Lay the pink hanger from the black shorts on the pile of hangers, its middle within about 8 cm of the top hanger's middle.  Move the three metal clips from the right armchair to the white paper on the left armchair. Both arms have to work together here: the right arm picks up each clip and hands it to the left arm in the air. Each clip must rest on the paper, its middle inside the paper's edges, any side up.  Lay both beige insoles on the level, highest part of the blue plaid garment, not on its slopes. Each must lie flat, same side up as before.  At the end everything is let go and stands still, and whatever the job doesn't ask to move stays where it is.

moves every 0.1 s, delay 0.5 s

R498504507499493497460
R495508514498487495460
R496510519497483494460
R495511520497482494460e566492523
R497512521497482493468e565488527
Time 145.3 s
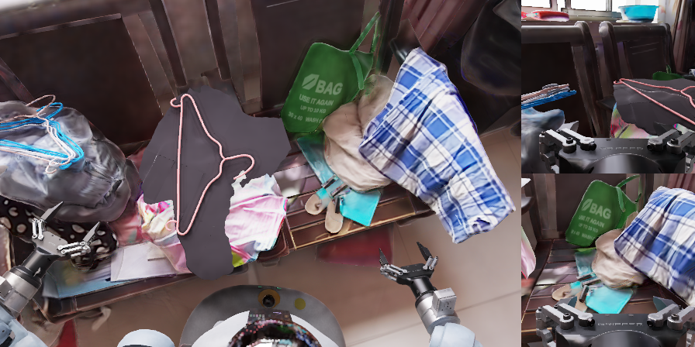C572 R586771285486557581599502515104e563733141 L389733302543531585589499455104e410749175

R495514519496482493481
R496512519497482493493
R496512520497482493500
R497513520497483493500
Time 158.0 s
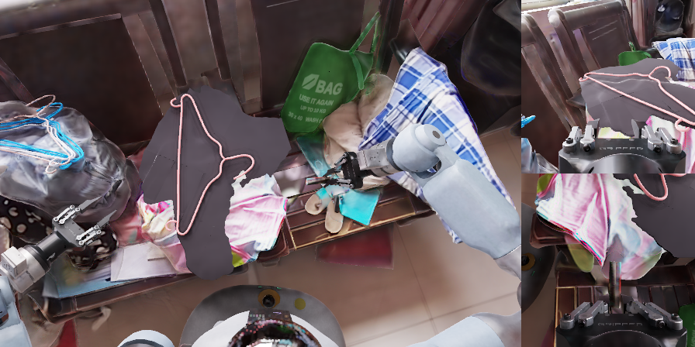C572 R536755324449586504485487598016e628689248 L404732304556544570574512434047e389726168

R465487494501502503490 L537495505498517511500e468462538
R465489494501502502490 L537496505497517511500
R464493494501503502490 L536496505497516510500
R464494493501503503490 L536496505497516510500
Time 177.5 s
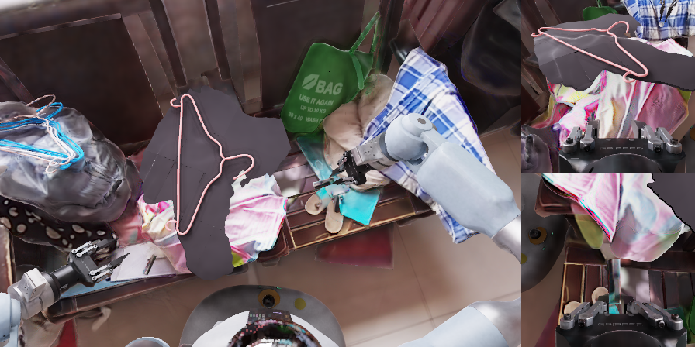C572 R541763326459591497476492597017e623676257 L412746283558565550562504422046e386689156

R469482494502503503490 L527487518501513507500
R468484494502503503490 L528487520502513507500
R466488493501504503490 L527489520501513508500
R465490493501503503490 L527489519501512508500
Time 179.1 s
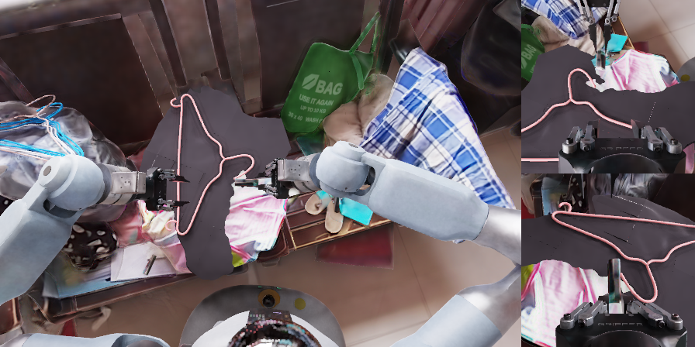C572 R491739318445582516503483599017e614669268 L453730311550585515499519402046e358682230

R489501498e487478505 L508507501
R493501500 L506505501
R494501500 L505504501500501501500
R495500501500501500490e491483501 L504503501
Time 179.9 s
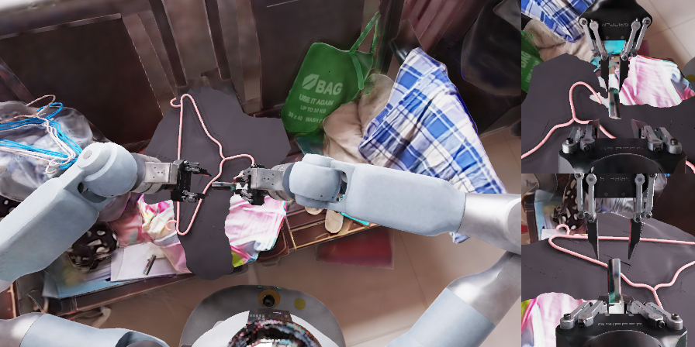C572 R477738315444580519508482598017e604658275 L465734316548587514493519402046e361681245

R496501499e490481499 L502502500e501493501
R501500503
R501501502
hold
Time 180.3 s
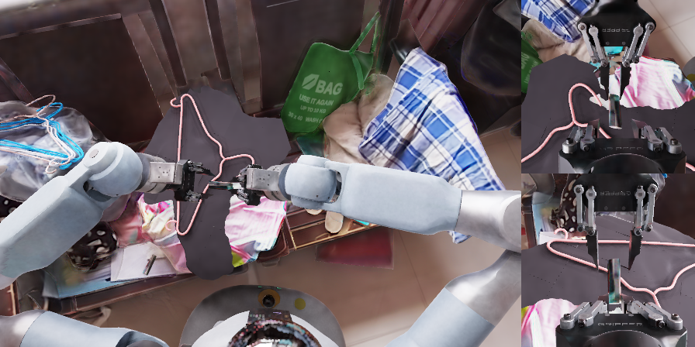C572 R474738315443580520510482598017e601652275 L467736316547587513492519402046e362681247

hold
L500498500500500500464
L500497499500500500464
L500498499500500500474
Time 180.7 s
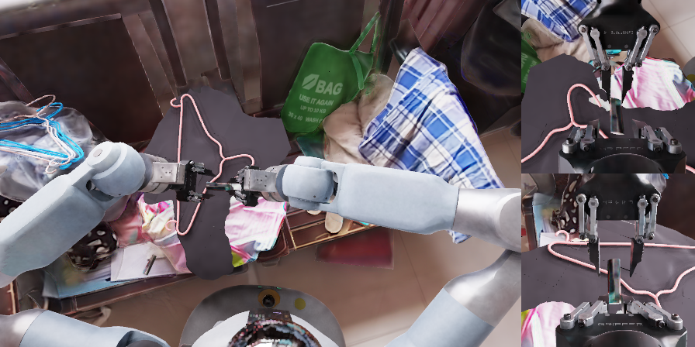C572 R473738315443580520510482598017e598648275 L468737316547587513492519402046e362679248

L500499500500500500491
L500499500500500500491
L500499500500500500491
hold
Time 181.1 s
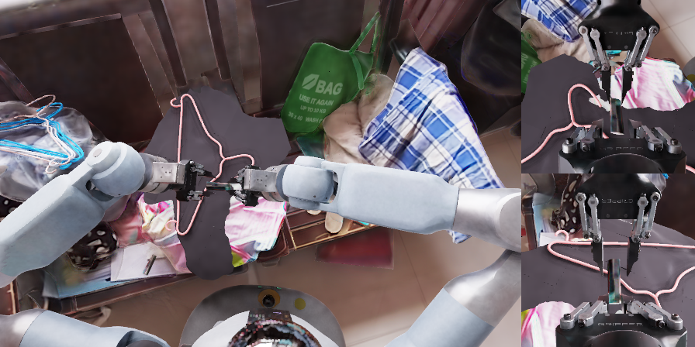C572 R473738315443580520510482598017e598648275 L468737316547587513492519402028e362679248

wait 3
R501500500500500500515
R501500500500500500515
R500500500500500500512e495488497
Re495488497
R513491499501502500500 L492495497500499499490
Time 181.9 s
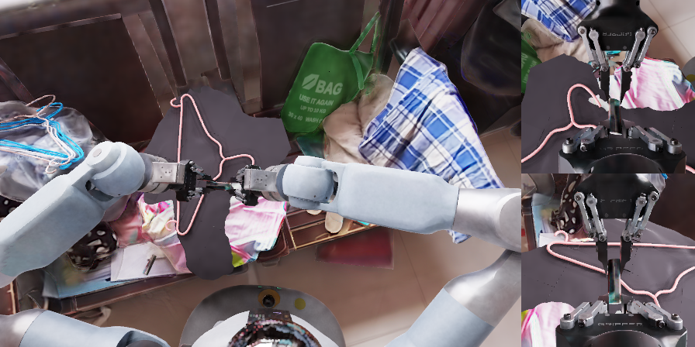C572 R473738315443580520510482598017e598648275 L468736316547587513492519402019e362679248

R526484498500503501500 L484490495
R524483496500503501500e514478473 L482489497500497499490
R526494498499504500500e511479475 L477494493500493497490
R532502501499506500500 L469497486500489494490
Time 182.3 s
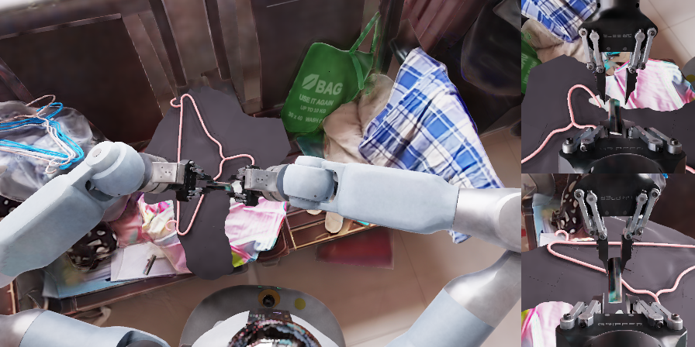C572 R473738315443580520510482598031e598646274 L468736316547587513492519402019e362679247

R535505503499508501500 L467499484500488493490
R533506501499507501500 L469503482499488493490
R533506501499507500500e514494476 L469506481499488493490
R533507501499508500500e512493476 L468507481499487492490
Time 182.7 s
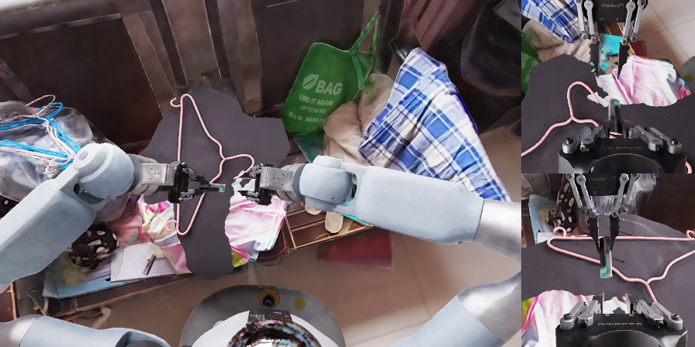C572 R482733315444579523514482597031e604643266 L463733314549586513494519402019e360680240

R533507502499508501500 L469507480499486492490
R532511501498508502500 L468508480499486492490
R531512500498509501500 L469508480498487492490
R530514499498510501500e510501481 L469508481498486492490
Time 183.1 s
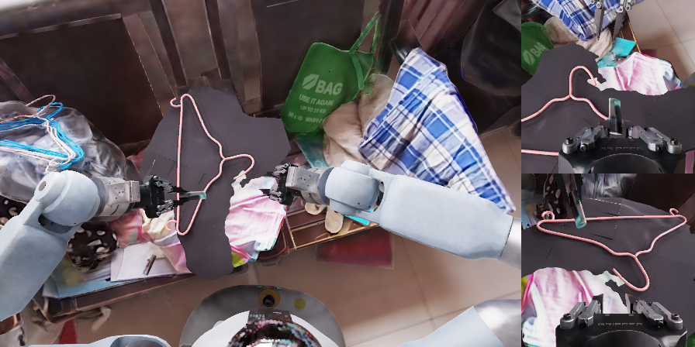C572 R496735317446580528524483596031e613643257 L451732308554581521511518402019e358684218

R529515499499510501500e509500481 L469508481499486492490
R528518499499511501500 L469510480499486492490
R526519498498511502500 L469512480498487493490
R525522496497511502500 L470515481498487493490
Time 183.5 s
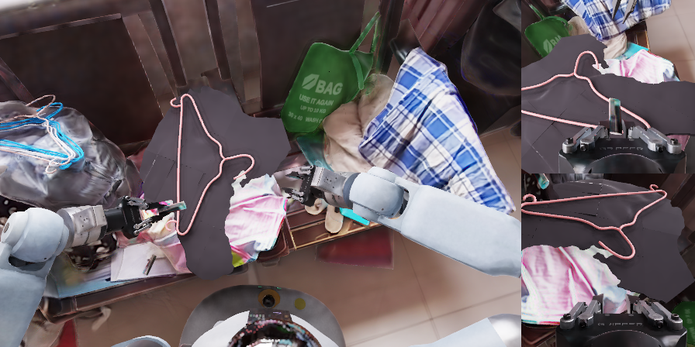C572 R511739318449580533536485592031e619645248 L438734300559575531530516406019e362689192

R524524496498512502500 L470516481499486493490
R522524495498512502500e505505492 L471519481499486494490
R521525494497512502500e503503494 L473521482498486495490
R523524496498512501500 L475524483498487495490
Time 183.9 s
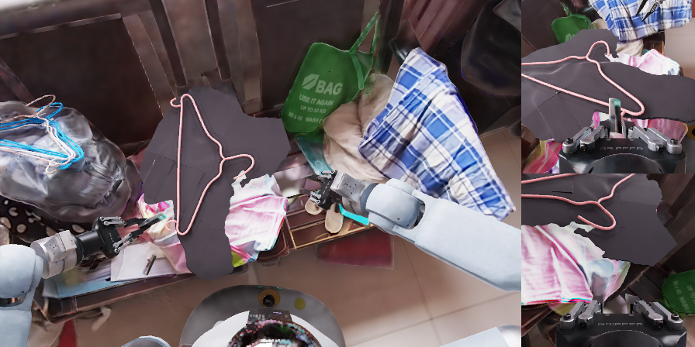C572 R523746319455580539550486586031e624648241 L426737293560569541547511413019e373691171

R523525496498513502500 L476526483499488496490e528509478
R522525495498513502500 L478529484499488497490e526510481
R522525495498513502500 L480529486499489497490
R521526495497513502500 L483531486499490498490
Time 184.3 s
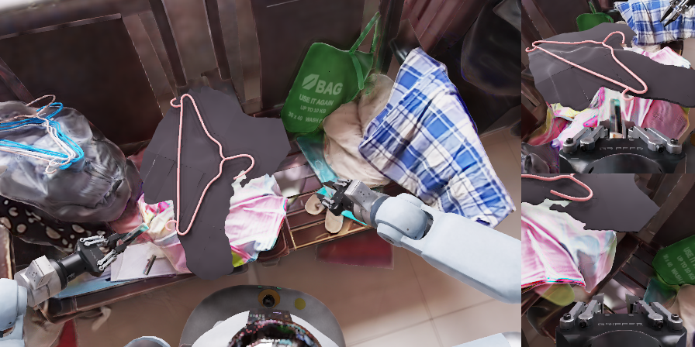C572 R534756319461580544564489576031e628653237 L415743286558564551563505422019e384693157

R521528495497514502500 L484532487499490499490
R519529497498516502500 L486533487499490499490
R517532495498517502500 L487534488499491499490
R512533495497517502500 L488534488499491499490
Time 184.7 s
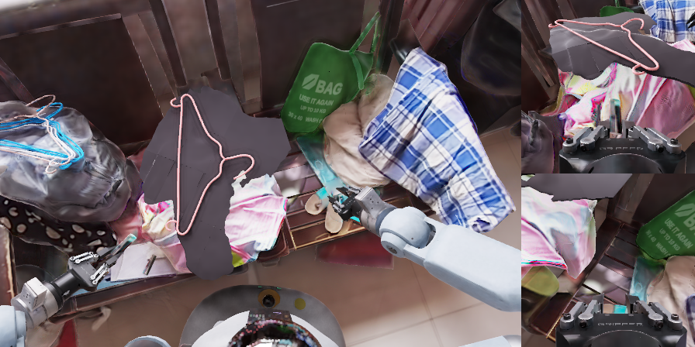C572 R545766318469581549577491563031e630658235 L406753280552562559574502433019e394695149

R510534495497518502500e496520523 L488534489499491499490
R506534495498518501500e493524526 L490535489499492499490
R504535494497519502500 L490536490499492499490e516518497
R501535496497516502500 L492536492499493499490e515520498
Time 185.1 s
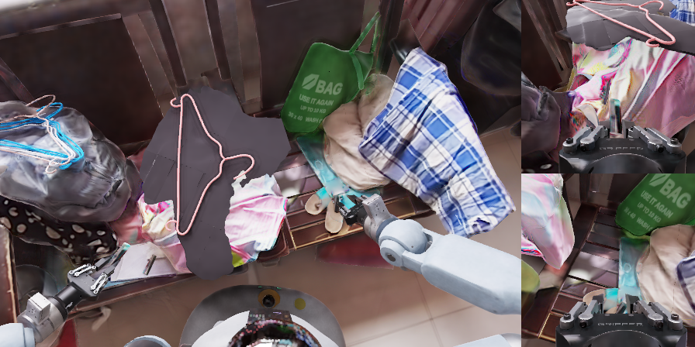C572 R553778316478582553589494546031e631664236 L400766276545562564582501442019e401698146

R504535498498514501500 L494536494500494499490
R504536500498512501500 L497537496500495500490
R504536502498510500500e489529518 L498538496499495499490
R504534506500507500500e490529514 L501537499499496499490
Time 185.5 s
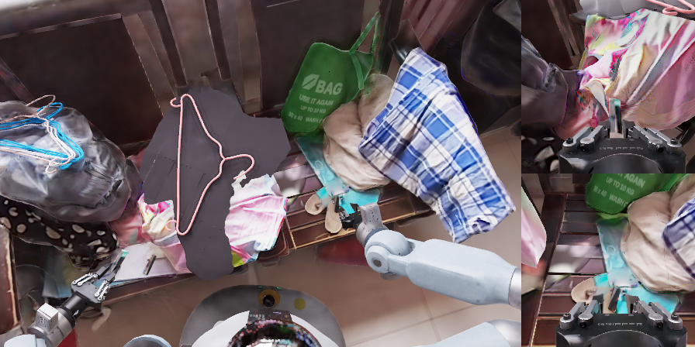C572 R557792315490583554598498521031e629672246 L396779272538562568587500451019e405702144

R503534507500505500500 L502538500
R503524506 L505537502
R502513506 L504536503
R502505504 L503523502
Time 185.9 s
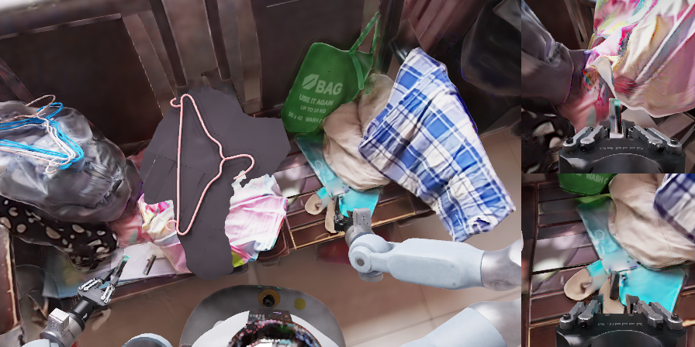C572 R558806314499585552600500503031e623681257 L393793271533563570590501457019e408710145

R501501502e501502499 L503519501
R501499502e501501498 L503520502
R502499502 L504521502
R502499502 L502516502
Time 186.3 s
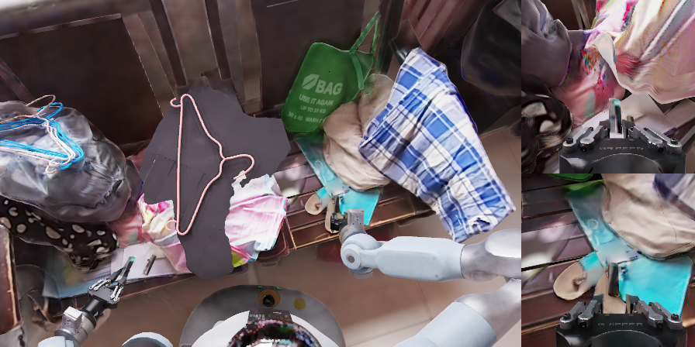C572 R558818315501586552600499498031e620690261 L394807272532563571591501459019e409717148

R502499502 L502513501
L502512501
L502510501
L501508500
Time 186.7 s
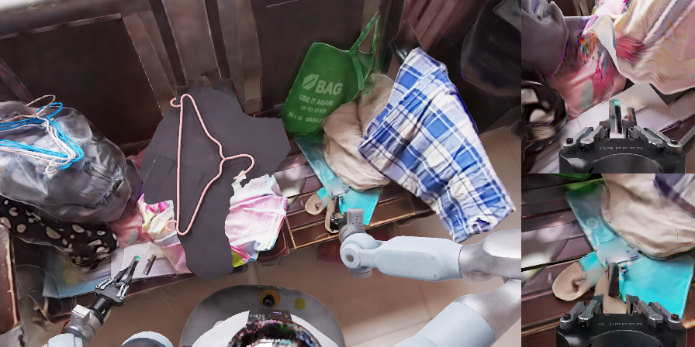C572 R558819316501586552600500498031e620692261 L395815273531563571591500459019e409722150

L501507500
L501507500
L501506500
L501506500
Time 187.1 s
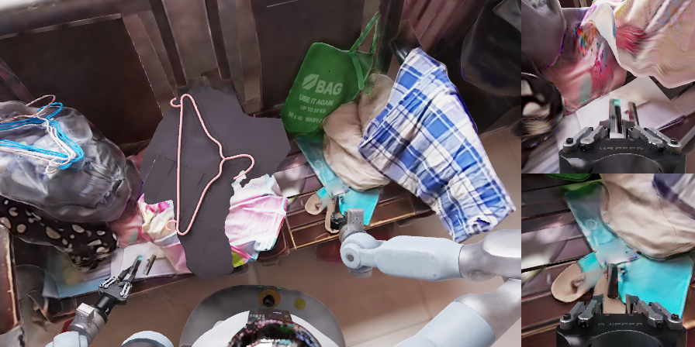C572 R558819316502585552600500498031e620691262 L396820274532563571591500459019e409725152

L502506500
L502504500
L501502499
hold
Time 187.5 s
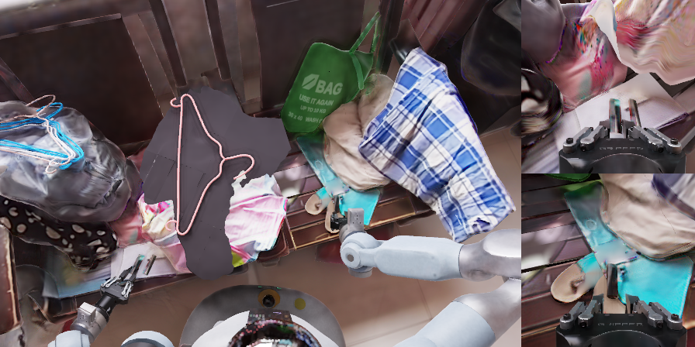C572 R558819316502585552600500497031e620691262 L396822274532563571591500459019e409727153

L501502499
hold
hold
hold
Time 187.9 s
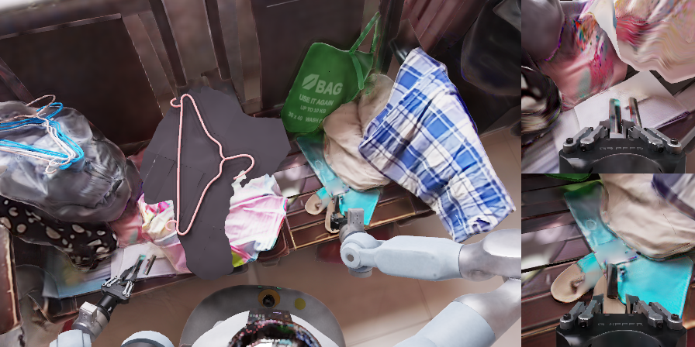C572 R558819316502585552600500497031e620691262 L396824274532563571591500459019e409728154

hold
R500501501 L500500500500500500514
R500502503 L500500500500500500513
R499503504500499500500 L500500500500500500510
R498503504
R498503503
R498503504
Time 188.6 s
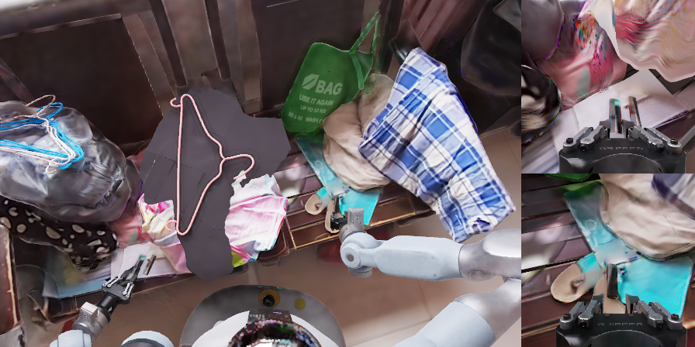C572 R559819316502585552600499497031e620691262 L396824274532563571591500459020e409728154

R499504504500499501500
R499503503
R500503503
R499504503500499500500
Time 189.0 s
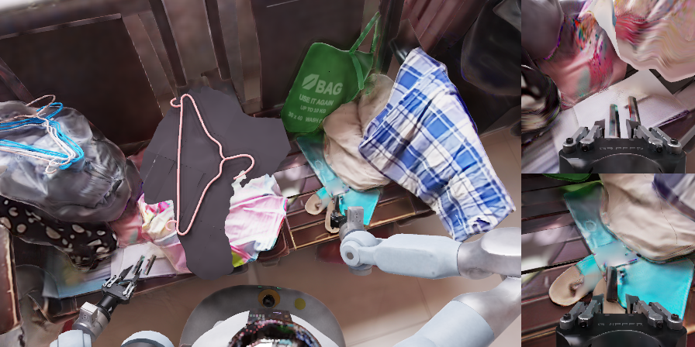C572 R559820318502585552600499498031e619692263 L396824274532563571591500459030e409728154

R498504504
R498503503
R498503503
R499505502
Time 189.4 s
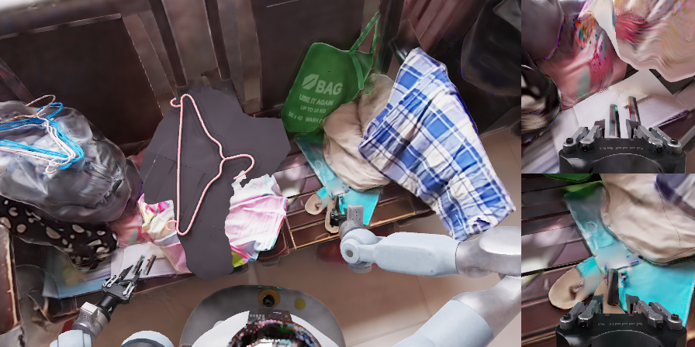C572 R558821319501585552600500498031e619692263 L396824274532563571591500459030e409728154

R499505502
R499504502500499500500
R498504502
R499505501
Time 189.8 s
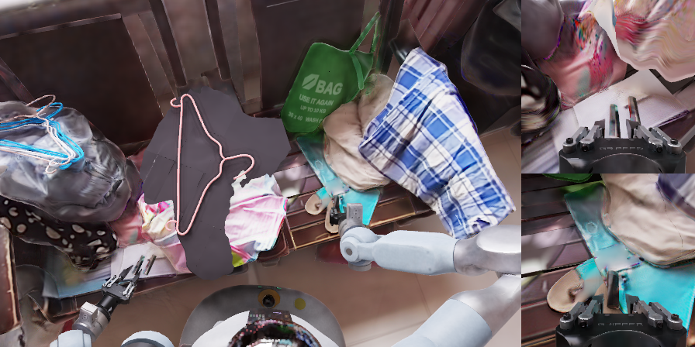C572 R558822321501585553600500499031e618693264 L396824274532563571591500459030e409728154

R499505500
R499504500
R499503500
R499503501
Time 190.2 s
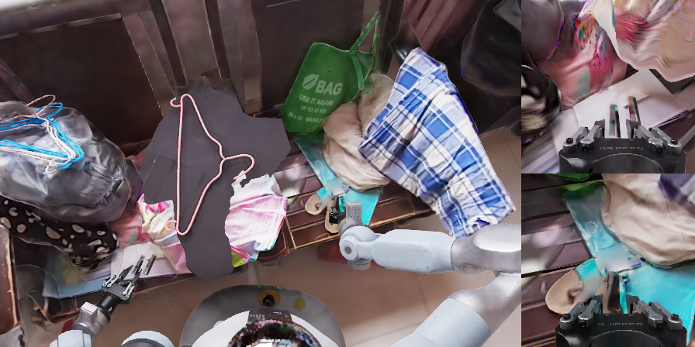C572 R558823322501585553600500499031e617694265 L396824274532563571591500459030e409728154

R498503501
R500500500
R500500500
hold
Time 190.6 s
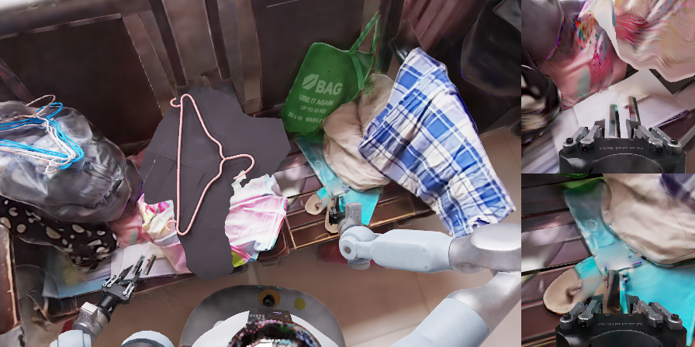C572 R558825322501585552600500500031e616695265 L396824274532563571591500459030e409728154

hold
hold
L500497499
R499499500 L499495499
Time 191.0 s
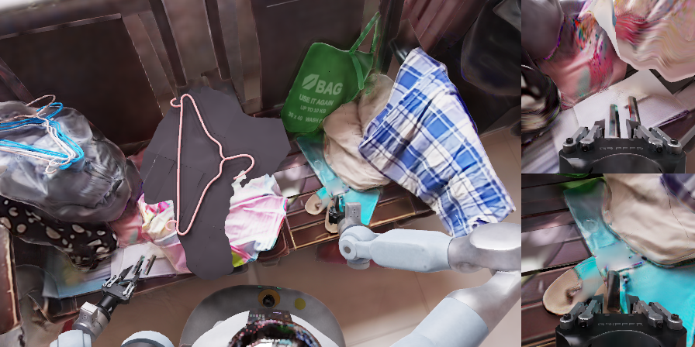C572 R558826322500585553600500500031e616695265 L396824274532563571591500459030e409727154

R500499500500500500494 L498489498
R500500500500500500494 L497484496
R499501500 L496478495
R499502500 L496474494
R500502500500500500483 L495469493
R500502500500500500483 L495466492
R499500499500500500488 L494465491
R499498499500500500491 L495466491
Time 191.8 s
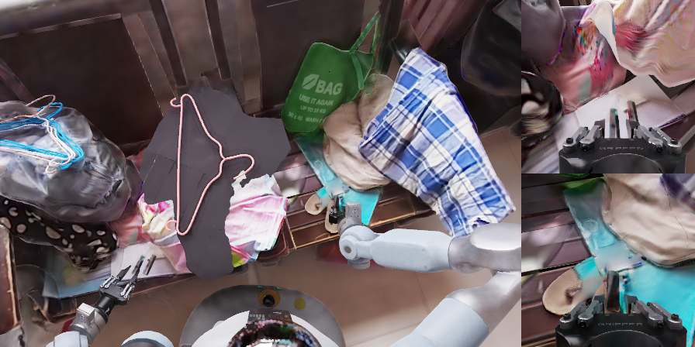C572 R558826322500585553600500500027e616695265 L396820273532563571591500459030e409725152

R499498499500500500491 L497480494
R499492499500500500492 L497483495
R500485499 L497479493
R500482500 L497485494
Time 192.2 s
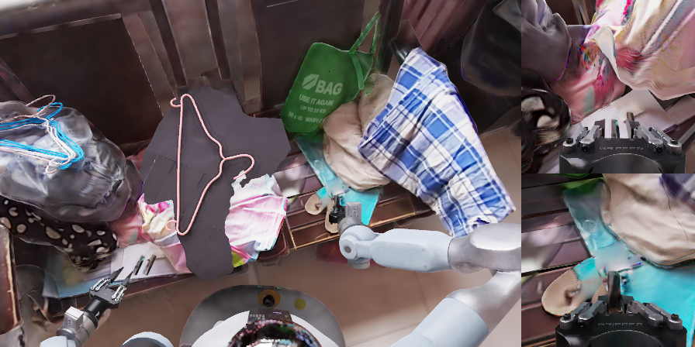C572 R559826323501585553600500500018e616695265 L394807271532563571591500459030e408717148

R499485499 L499495496
R500488499 L500500498
R500490499e506498493 L500500498
R500491500e505499493
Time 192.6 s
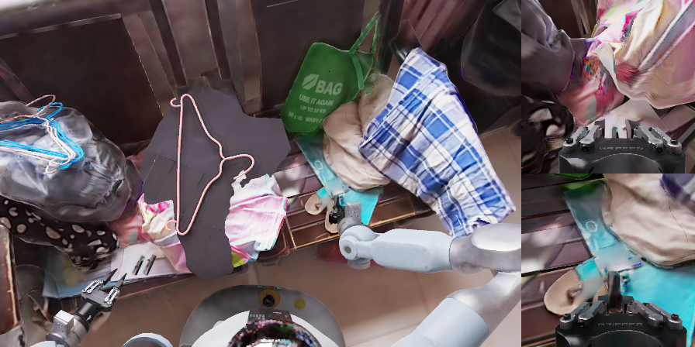C572 R558824322500585553600500500018e617694265 L392797269532563571591500459030e409712145

R499493500
R499494499 Le496495500
R500493500 Le495495500
R500493501
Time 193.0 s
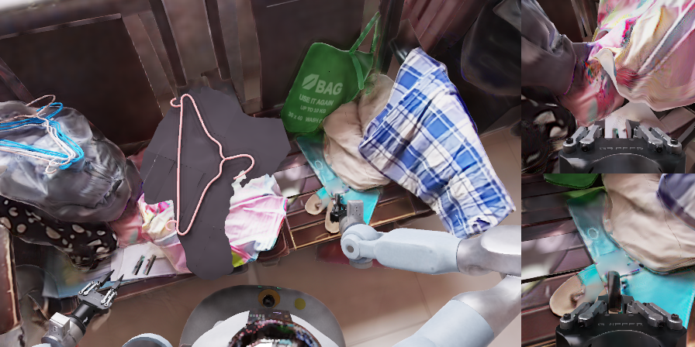C572 R558818322500585553600500500018e619691263 L392795268532563571591500459030e410709144

R500494501 L501500502
R500496500
hold
hold
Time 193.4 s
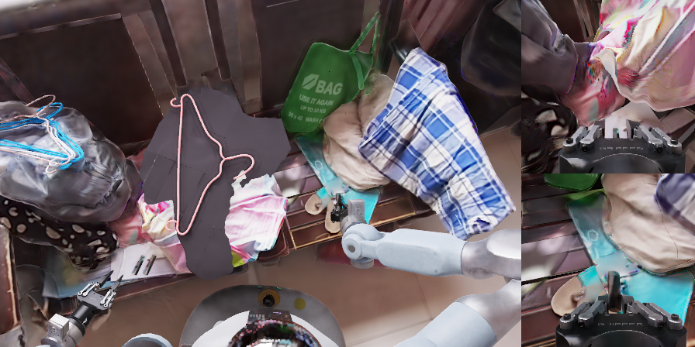C572 R558816322500585553600500500018e620690261 L392795268531563571592500460030e410709144

hold
hold
hold
hold
